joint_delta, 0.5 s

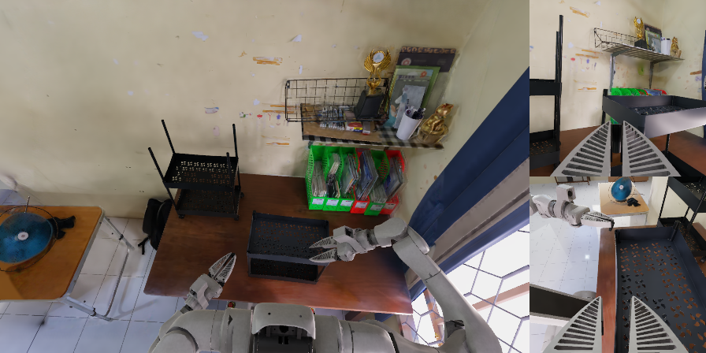R joints -90 -77 25 -130 41 -35 71, 335 -139 371, 1 71 -70, 100 -5 -3, 39. L joints 136 37 -6 -116 -31 -40 -19, 320 191 304, 86 -51 0, -50 -86 6, 13. Camera -103 43 1389, 62 3 -78, 7 -100 2

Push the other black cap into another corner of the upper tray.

R500500500500500500500501 L294454629634470344373493
